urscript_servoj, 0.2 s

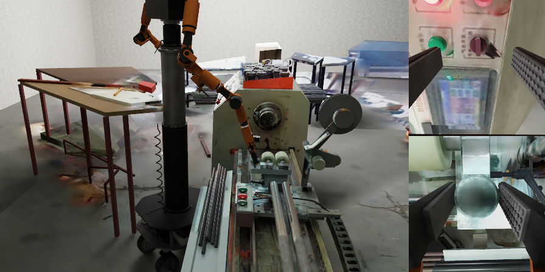R joints 71 -75 -62 -61 27 34 -1, 120 -618 254, 24 -22 -94, -64 -77 1, 45. L joints -90 -57 147 -73 36 5 23, 472 291 372, 55 -44 -71, -58 41 -70, 71. Torso joints 420. Base. Camera -1002 -1880 988, 51 79 -34, 84 -54 0
servoj([1.2367, -1.3143, -1.0812, -1.0590, 0.4669, 0.5921, -0.0117]) # right
rq_move(97) # right
servoj([-1.5675, -0.9991, 2.5705, -1.2822, 0.6303, 0.0955, 0.4076]) # left
rq_move(6) # left
set_torso([0.420])
set_base([0.000, 0.000, 0.0000])

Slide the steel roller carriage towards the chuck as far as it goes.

servoj([1.2632, -1.3599, -1.0665, -1.0904, 0.3645, 0.6183, 0.0303]) # right
rq_move(103) # right
rq_move(0) # left
set_base([0.000, 0.000, -0.0007])
